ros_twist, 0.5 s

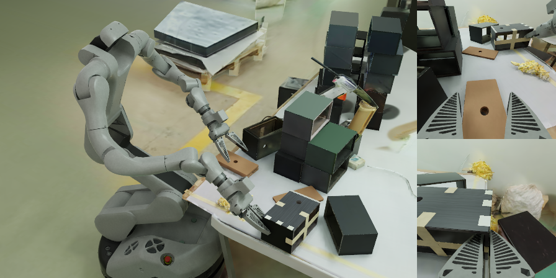R 748 -312 72, 82 -24 -52, -23 -97 9, 11. L 506 98 71, 74 -37 -56, -45 -89 0, 103. Camera 927 -1468 1264, -28 78 -56, 94 34 0

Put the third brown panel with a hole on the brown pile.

right_twist: {linear: {x: -0.035, y: 0.028, z: -0.002}, angular: {x: 0.00, y: 0.00, z: 0.17}}
right_gripper: {position: 0.000}
left_twist: {linear: {x: 0.000, y: 0.000, z: 0.000}, angular: {x: 0.00, y: 0.00, z: 0.00}}
left_gripper: {position: 0.103}
